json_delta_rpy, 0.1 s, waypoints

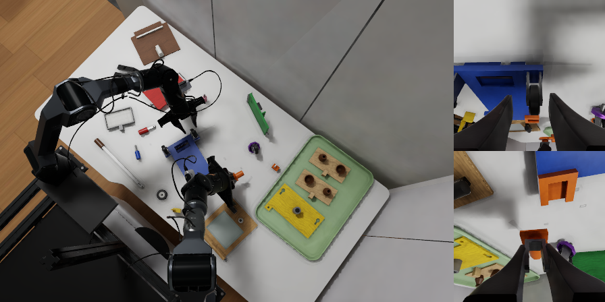R 326 -150 89, 45 -17 -88, 44 89 6, 20. L 374 74 76, -18 -46 -87, 94 -33 -2, 38. Camera 204 -239 1191, 16 14 -98, 64 -77 0

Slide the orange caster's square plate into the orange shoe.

{"right": {"position": {"x": 29.9, "y": 14.6, "z": -24.8}, "rotation": {"roll": -1.5, "pitch": -0.5, "yaw": 3.0}, "grip": 0.00}, "left": {"position": {"x": -0.2, "y": 0.4, "z": 0.8}, "rotation": {"roll": -0.2, "pitch": 0.3, "yaw": 0.1}}}
